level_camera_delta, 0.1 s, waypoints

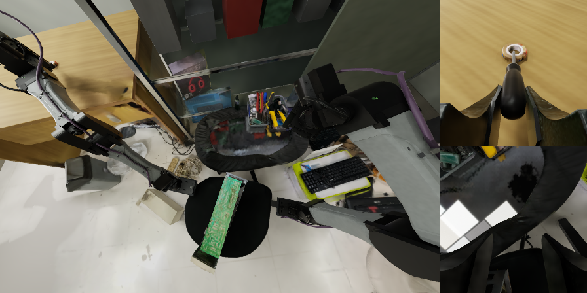R 234 428 218, 23 86 46, 84 6 -53, 51. L -773 274 494, -73 0 68, 68 0 73, 24. Camera 657, -9 93 35, 100 10 0

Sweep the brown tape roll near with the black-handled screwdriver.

R500500500499500501501 L523498481498500498476
